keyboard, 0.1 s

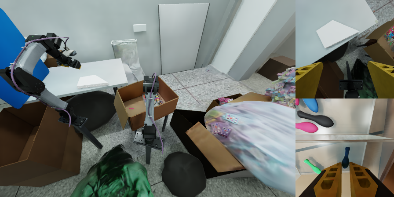R 39 860 601, 9 100 -3, 28 -6 -96, 12. L -566 416 709, 9 89 44, 97 1 -24, 93. Camera 715, 0 74 68, 100 -1 0

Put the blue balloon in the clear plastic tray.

R> x5
